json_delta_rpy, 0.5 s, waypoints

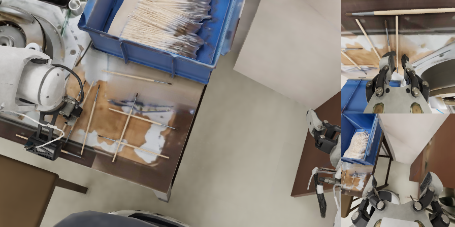R 452 -238 284, 79 13 -60, 16 -99 -2, 120. L 348 302 12, 0 -3 -100, 2 100 -3, 15. Camera 196 -7 996, 22 8 -97, 32 -95 0

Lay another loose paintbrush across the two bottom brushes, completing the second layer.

{"left": {"position": {"x": 1.5, "y": -1.1, "z": 0.0}, "rotation": {"roll": -0.1, "pitch": -0.2, "yaw": -0.5}, "grip": 0.00}}
